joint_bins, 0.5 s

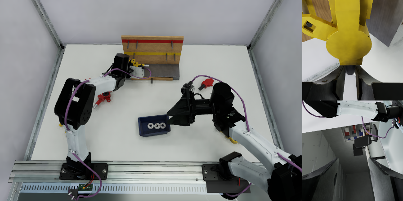R joints 25 58 32 17 -66 89, 141 -50 272, -2 100 -7, -12 -7 -99, 54. L joints -21 113 69 7 -16 77, 515 193 95, 82 -1 -57, -57 -1 -82, 17. Camera -174 16 938, 50 0 -87, 1 -100 0

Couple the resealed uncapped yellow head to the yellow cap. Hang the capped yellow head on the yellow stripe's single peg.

128 128 128 128 128 128 151 128 128 129 127 128 128 0
